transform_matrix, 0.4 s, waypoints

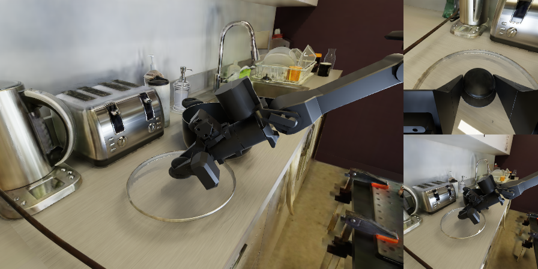R 549 293 92, 75 40 -54, 47 -88 0, 42. Camera 281 609 376, 50 -74 -45, -83 -56 1
matrix: 0.475 0.467 0.746 0.549 0.247 -0.884 0.397 0.293 0.845 -0.005 -0.535 0.092; gripper: 0.042

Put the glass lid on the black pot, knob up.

matrix: 0.475 0.427 0.769 0.556 0.218 -0.904 0.367 0.269 0.852 -0.006 -0.523 0.192; gripper: 0.000
